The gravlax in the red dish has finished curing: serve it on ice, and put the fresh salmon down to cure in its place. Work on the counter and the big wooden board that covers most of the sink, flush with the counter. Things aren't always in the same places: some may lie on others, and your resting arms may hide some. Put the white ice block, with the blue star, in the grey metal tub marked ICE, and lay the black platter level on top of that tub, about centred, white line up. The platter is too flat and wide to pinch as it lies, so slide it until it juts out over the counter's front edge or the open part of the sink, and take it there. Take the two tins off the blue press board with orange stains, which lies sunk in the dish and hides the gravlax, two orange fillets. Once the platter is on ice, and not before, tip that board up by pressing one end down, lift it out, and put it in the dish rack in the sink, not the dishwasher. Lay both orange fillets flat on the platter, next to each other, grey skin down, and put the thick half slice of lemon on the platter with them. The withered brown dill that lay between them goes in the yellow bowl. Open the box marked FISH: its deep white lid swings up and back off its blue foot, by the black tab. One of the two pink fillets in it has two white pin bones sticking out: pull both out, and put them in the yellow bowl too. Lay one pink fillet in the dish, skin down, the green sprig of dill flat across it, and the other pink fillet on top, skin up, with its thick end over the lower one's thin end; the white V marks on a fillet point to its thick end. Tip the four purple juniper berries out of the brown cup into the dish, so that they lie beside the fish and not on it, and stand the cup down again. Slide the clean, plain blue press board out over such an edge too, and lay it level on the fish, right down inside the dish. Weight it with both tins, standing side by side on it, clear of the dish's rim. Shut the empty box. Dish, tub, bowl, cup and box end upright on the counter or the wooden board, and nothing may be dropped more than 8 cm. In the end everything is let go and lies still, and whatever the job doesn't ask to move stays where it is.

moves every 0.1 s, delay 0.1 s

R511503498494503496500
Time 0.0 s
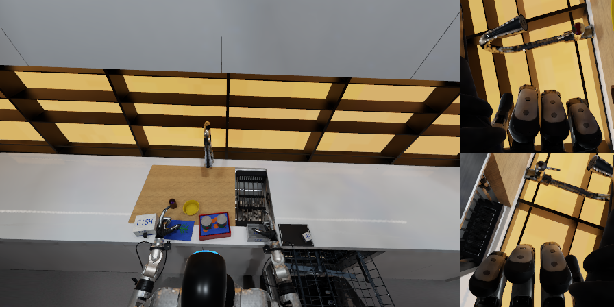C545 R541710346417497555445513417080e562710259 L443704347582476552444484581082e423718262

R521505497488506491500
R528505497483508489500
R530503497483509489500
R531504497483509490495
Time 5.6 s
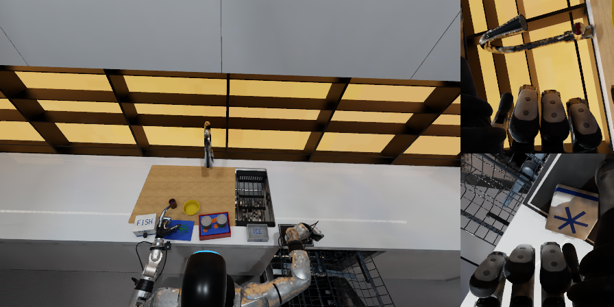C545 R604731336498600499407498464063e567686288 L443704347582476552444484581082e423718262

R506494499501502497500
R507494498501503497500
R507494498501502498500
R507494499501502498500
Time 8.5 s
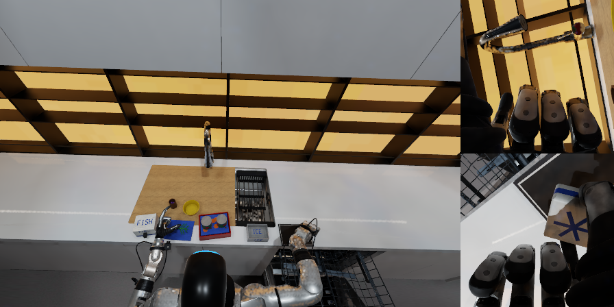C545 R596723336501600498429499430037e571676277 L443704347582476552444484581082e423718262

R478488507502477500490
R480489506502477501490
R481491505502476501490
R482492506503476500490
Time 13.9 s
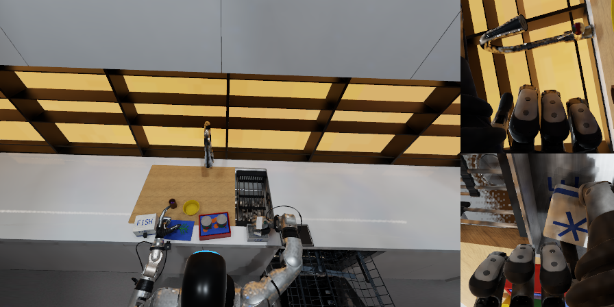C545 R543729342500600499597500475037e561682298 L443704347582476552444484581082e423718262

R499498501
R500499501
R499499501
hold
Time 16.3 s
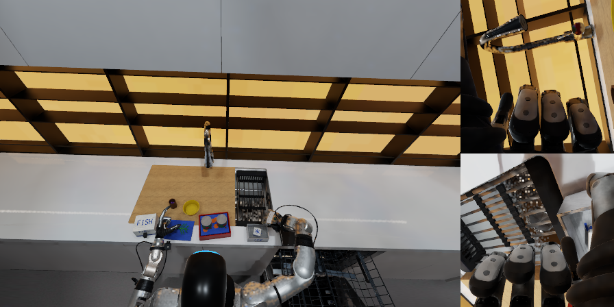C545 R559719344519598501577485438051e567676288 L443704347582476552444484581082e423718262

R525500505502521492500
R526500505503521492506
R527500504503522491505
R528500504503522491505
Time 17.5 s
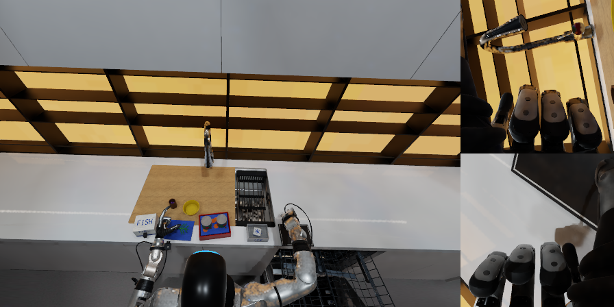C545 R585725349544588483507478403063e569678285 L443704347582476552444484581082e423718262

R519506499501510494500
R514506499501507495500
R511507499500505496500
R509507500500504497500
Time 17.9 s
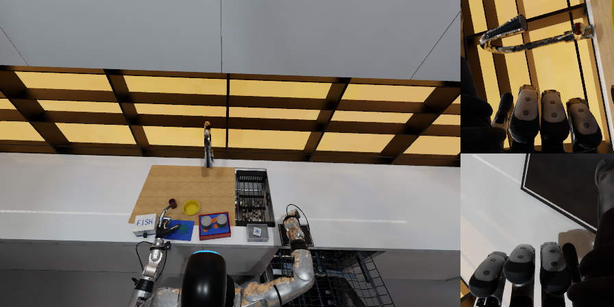C545 R590728349546586480495479402063e568681287 L443704347582476552444484581082e423718262

R509507499500503497500
R508507499500503497500
R508507499500503497500
R508507499501503497500
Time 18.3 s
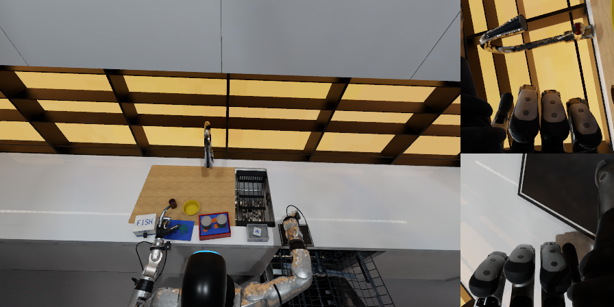C545 R591731349546586478492479403063e567683288 L443704347582476552444484581082e423718262

R507504499500502497500
R506501499
R505499499
R504498499
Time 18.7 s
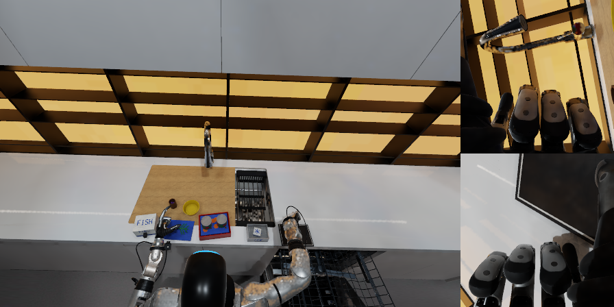C545 R592733349547585477490479403063e567684288 L443704347582476552444484581082e423718262

R504498500
R504498500
R504498500
R503498500
R503498500
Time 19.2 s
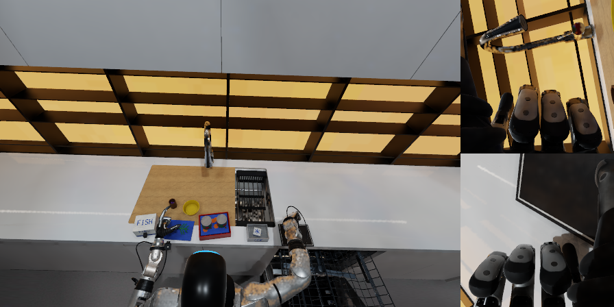C545 R592733349547585477490479403063e567684288 L443704347582476552444484581082e423718262

R502499500
R502499500
R502499500
R502499500
R502499500
R502499500
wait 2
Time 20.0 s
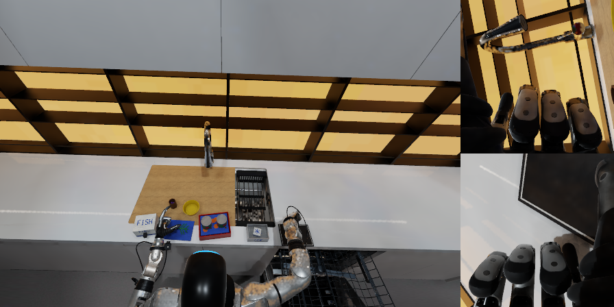C545 R593732349548585477490479403063e567684288 L443704347582476552444484581082e423718262

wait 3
R500504500
R500509499
R501511498
R501510497
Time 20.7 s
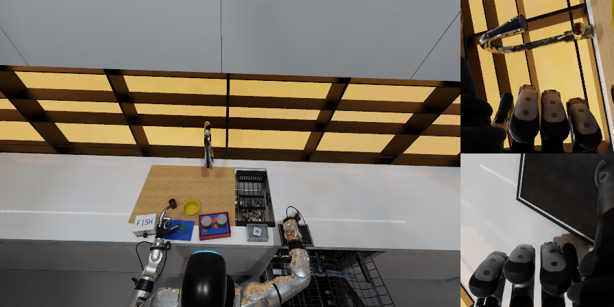C545 R593734349548585477490480403063e567685288 L443704347582476552444484581082e423718262

R501506493
R501504490
R499504483
R498503478
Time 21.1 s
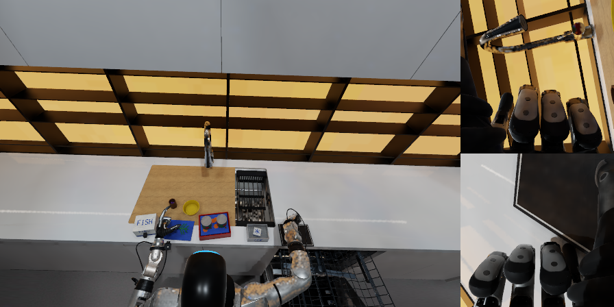C545 R593735347549584478490481402063e568685287 L443704347582476552444484581082e423718262

R497503477
R496503480
R496503488
R497503494
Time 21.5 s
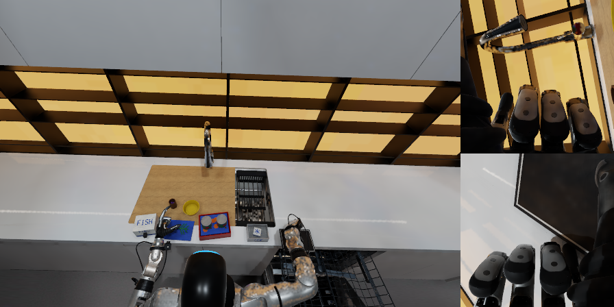C545 R594735340549584478489481402063e570682281 L443704347582476552444484581082e423718262

R498492498
R498480499
R496479496507499502500
R495485493515498503500
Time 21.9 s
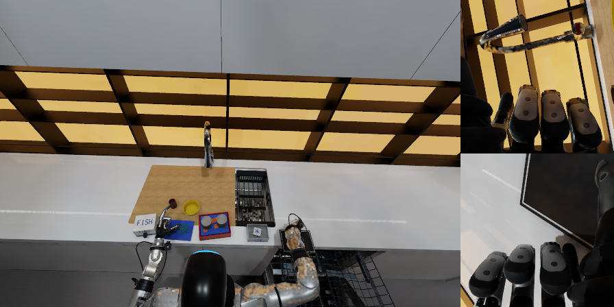C545 R593731339549584478489481402063e570679279 L443704347582476552444484581082e423718262

R493491490521498505500
R490491491524497505500
R490491490524497505500
R491493490524497505500
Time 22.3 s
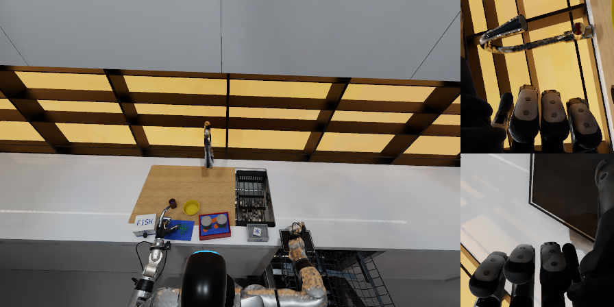C545 R592728335546589499493503400063e571673271 L443704347582476552444484581082e423718262

R493496488523498505492
R495499485522499504492
R496500483522499504489
R497501482521499504492
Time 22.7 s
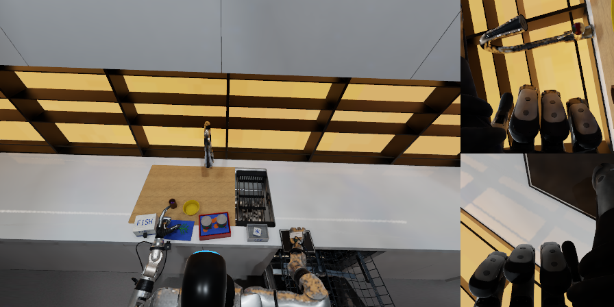C545 R589725332540587528496532405057e570669268 L443704347582476552444484581082e423718262

R499503480521499504490
R500504480520500503493
R499506480520500503490
R501506480520500503493
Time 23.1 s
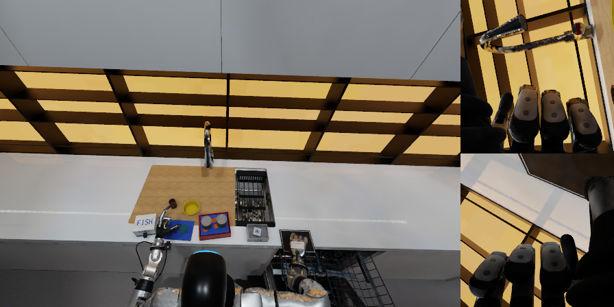C545 R587725327534578553496558418042e571671267 L443704347582476552444484581082e423718262

R501507481520499503491
R501508481520499503493
R500514479519499503500
R499519477519499503500
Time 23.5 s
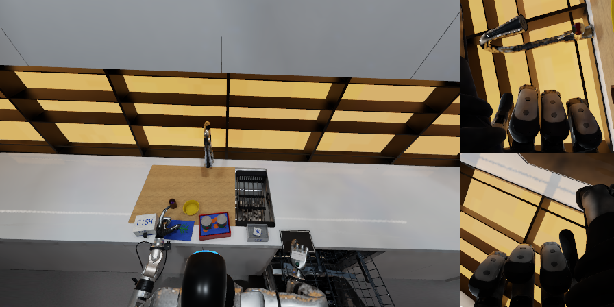C545 R586728322530562572494577436031e572680266 L443704347582476552444484581082e423718262

R500508488515499500500
R501500498515498498500
R500505496512497499500
R498515489510498501500
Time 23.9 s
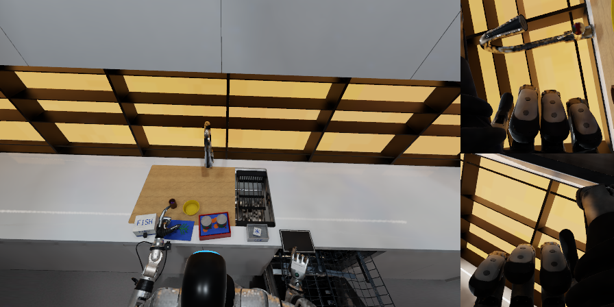C545 R585733317528548583492587452031e570693258 L443704347582476552444484581082e423718262

R499512491508498499500
R500507493504498499500
R501506495503498499500
R501508497502499500500e491514495
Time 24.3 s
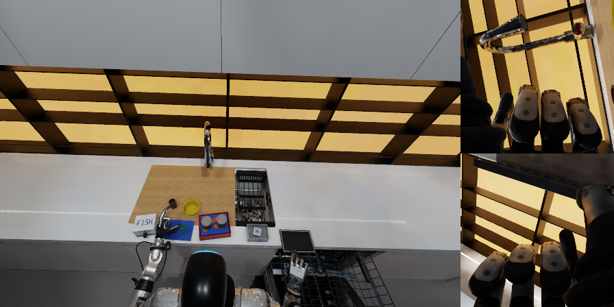C545 R585736316527539588492592462031e565703254 L443704347582476552444484581082e423718262

R500511498503499501500
R501510499502499501500
R501510498502499501500
R500509496
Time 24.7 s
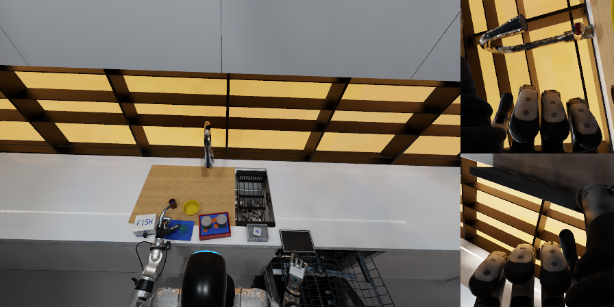C545 R585738317526534590492594467031e562708254 L443704347582476552444484581082e423718262

R500506496
R500504496e496503496
R499504495e496503496
R499504495
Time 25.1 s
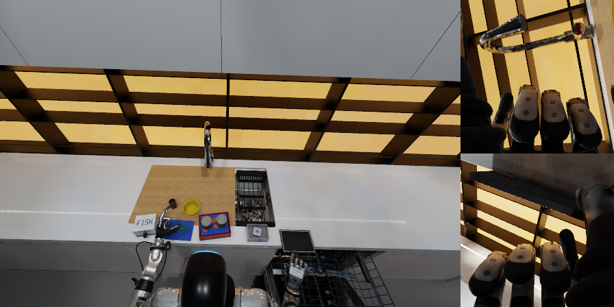C545 R585739317526532591492595469031e560711255 L443704347582476552444484581082e423718262

R499504495
R499504495
R499505495
R499505495
R499505495
R498504495
R498504495
